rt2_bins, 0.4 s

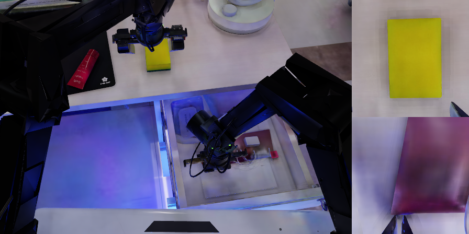R 238 -86 -153, 1 -1 -100, 16 -99 1, 4. L 472 86 81, 35 5 -94, 11 -99 -1, 87. Camera -35 18 616, 50 1 -87, 1 -100 0

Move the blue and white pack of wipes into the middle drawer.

0 134 121 164 135 97 146 244 128 128 128 128 128 128 0
